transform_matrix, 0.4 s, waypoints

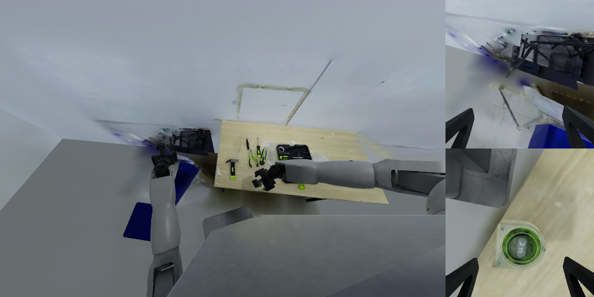R 289 -250 77, -5 24 -97, 98 19 0, 87. L 592 301 187, 77 11 -63, 1 -99 -16, 89. Base. Head -15 62. Camera 172 41 911, 45 -12 -88, -26 -97 0
right matrix: -0.183 0.982 -0.047 0.289 0.952 0.189 0.242 -0.250 0.246 0.000 -0.969 0.077; gripper: 0.087
left matrix: 0.641 0.014 0.768 0.592 -0.115 -0.987 0.113 0.301 0.759 -0.161 -0.631 0.187; gripper: 0.089
base: 0.000 0.000 0.000
head: -0.264 1.078

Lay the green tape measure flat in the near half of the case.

right matrix: -0.192 0.980 -0.046 0.289 0.950 0.197 0.242 -0.250 0.246 0.002 -0.969 0.030; gripper: 0.088
left matrix: 0.642 0.014 0.767 0.592 -0.114 -0.987 0.113 0.301 0.758 -0.161 -0.632 0.187
